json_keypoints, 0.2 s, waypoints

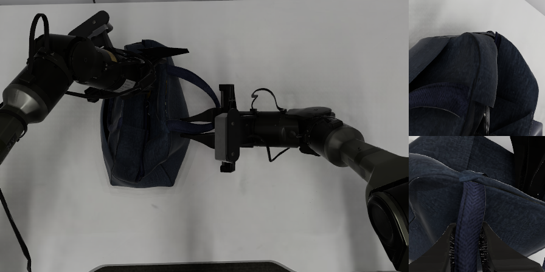R 346 1 140, 19 90 -38, 89 1 46, 16. L 419 74 168, 29 -38 -88, 27 -85 45, 2. Camera 11 -22 940, 37 0 -93, -1 -100 0
{"right": {"points": [323.6, -107.4, 186.0, 330.2, 0.9, 131.4, 362.6, 1.2, 148.2]}, "left": {"points": [383.9, 118.6, 273.9, 421.6, 64.4, 173.2, 415.8, 82.9, 163.3]}}

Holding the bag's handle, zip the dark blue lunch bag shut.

{"right": {"points": [320.3, -108.4, 183.2, 328.0, -0.5, 129.3, 353.7, 0.5, 142.9]}, "left": {"points": [403.9, 141.2, 271.0, 447.2, 89.6, 171.2, 441.8, 106.6, 162.1]}}
